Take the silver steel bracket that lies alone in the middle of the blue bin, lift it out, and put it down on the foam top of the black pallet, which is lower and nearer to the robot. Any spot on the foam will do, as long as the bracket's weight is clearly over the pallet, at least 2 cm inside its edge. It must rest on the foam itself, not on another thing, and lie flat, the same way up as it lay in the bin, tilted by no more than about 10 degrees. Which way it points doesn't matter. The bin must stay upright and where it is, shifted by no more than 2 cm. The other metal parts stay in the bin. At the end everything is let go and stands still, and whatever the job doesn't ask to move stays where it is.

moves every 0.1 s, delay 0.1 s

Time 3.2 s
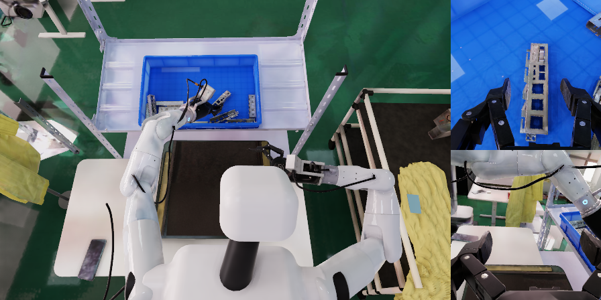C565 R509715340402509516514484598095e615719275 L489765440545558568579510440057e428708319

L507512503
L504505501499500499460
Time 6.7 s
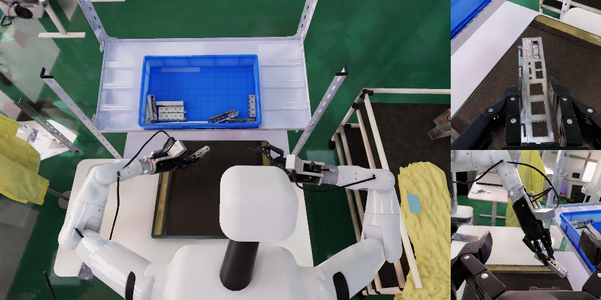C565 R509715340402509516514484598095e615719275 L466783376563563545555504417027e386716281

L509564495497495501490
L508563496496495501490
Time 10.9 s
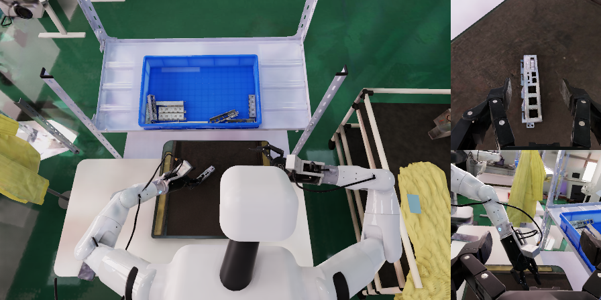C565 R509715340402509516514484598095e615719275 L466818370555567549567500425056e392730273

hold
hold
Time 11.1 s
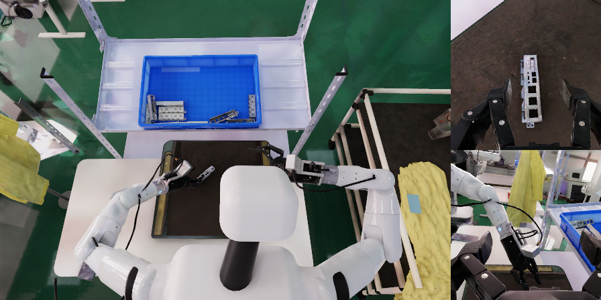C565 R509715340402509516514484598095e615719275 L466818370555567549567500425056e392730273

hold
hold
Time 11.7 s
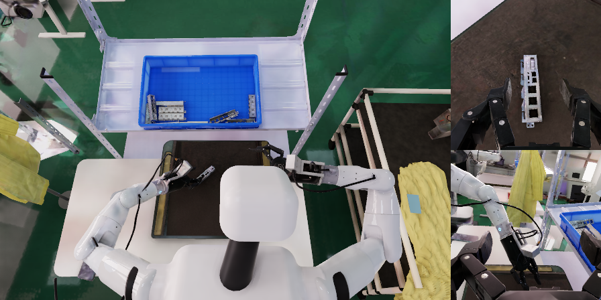C565 R509715340402509516514484598095e615719275 L466818370555567549567500425056e392730273

hold
hold
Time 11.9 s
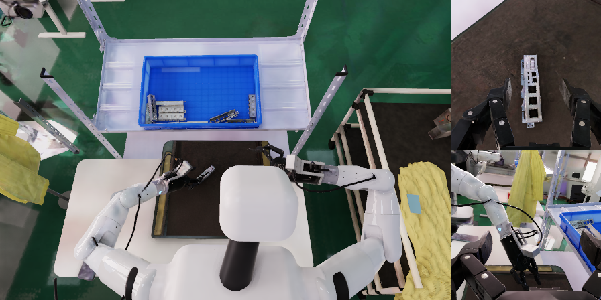C565 R509715340402509516514484598095e615719275 L466818370555567549567500425056e392730273

done
